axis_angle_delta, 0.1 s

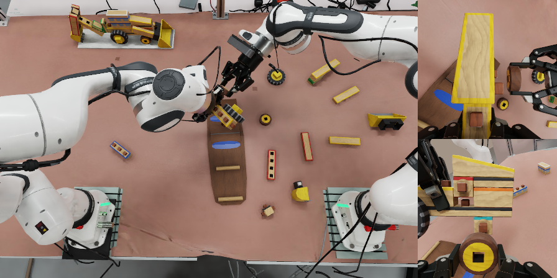R 417 -11 222, -63 62 -46, 77 54 -34, 52. L 326 27 268, 28 -29 -92, 66 -64 40, 32. Camera -49 27 1057, 31 3 -95, 0 -100 -3

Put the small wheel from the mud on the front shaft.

right position: 0.2 0.2 1.0; rotation: 0.97 0.20 -0.14 2.6; gripper: 1.1
left position: -0.4 0.3 0.2; rotation: -0.66 -0.71 -0.24 0.8; gripper: 0.0
